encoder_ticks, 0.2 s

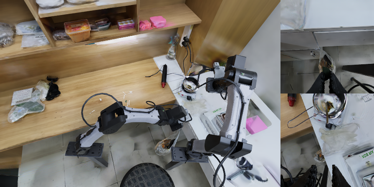R joints -14 77 99 -85 -7 -11, 271 -355 322, 46 1 -89, -2 -100 -3, 20. L joints -73 130 101 -22 -1 -1, 168 -253 78, 19 -60 -78, -95 -30 0, 8. Camera -176 -2 917, 55 0 -84, 4 -100 3
1885,2921,3174,1078,1969,1919,20,1212,3530,3202,1796,2037,2038,8

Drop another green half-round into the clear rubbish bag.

1885,2921,3174,1078,1969,1919,20,1212,3529,3204,1802,2040,2038,0
